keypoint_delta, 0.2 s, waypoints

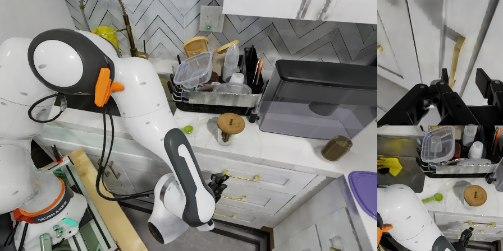R 145 688 329, 68 40 62, 10 -88 46, 40. Camera 782, 0 73 68, 100 0 0

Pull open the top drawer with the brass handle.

R506501498503495502503502496
